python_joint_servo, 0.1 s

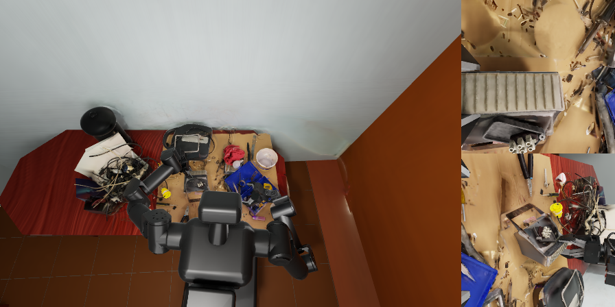R joints 19 -30 6 -126 1 25 63, 311 -97 190, 19 84 -50, 98 -22 0, 107. L joints -42 45 -56 -87 -5 44 -79, 437 257 116, -17 -30 -94, -95 -21 24, 44. Camera -94 -47 1461, 46 3 -89, 8 -100 1
right.servo_j([0.329, -0.529, 0.112, -2.200, 0.016, 0.429, 1.102])
right.gripper.move(0.107)
left.servo_j([-0.731, 0.792, -0.983, -1.521, -0.087, 0.764, -1.376])
left.gripper.move(0.044)

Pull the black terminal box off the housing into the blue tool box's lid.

left.servo_j([-0.745, 0.826, -0.972, -1.607, -0.081, 0.836, -1.410])
left.gripper.move(0.000)
